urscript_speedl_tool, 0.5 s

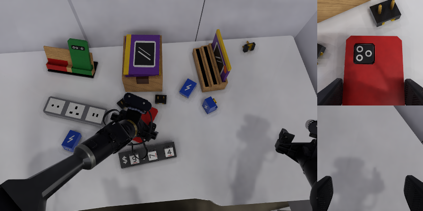R 357 614 155, 23 72 66, 95 0 -33, 79. L -56 755 248, 21 86 46, 91 1 -42, 65. Camera 799, 0 93 37, 100 0 0

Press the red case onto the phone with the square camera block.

speedl(in_tool([0.000, 0.000, 0.000, 0.00, 0.00, 0.00]), a=5) # right
rq_move(50) # right
speedl(in_tool([-0.002, 0.000, 0.005, 0.01, 0.01, -0.01]), a=5) # left
rq_move(119) # left
